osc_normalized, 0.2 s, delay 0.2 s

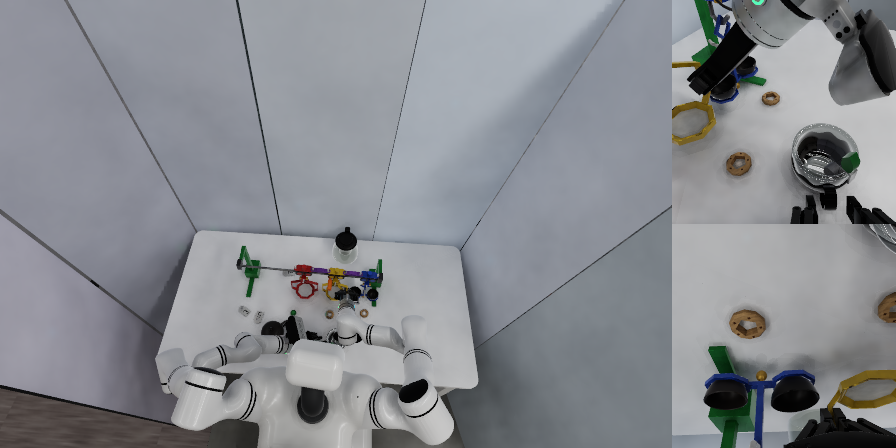R 450 -81 74, 70 -1 -71, 1 100 1, 4. L 249 8 46, 24 -66 -71, -94 -35 0, 29. Camera -103 -35 1409, 54 1 -84, 6 -100 3

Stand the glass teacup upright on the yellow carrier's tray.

[0.004, -0.002, -0.021, 0.000, 0.000, 0.000, 1.00, 0.006, -0.020, -0.021, 0.000, 0.000, 0.000, -0.03]
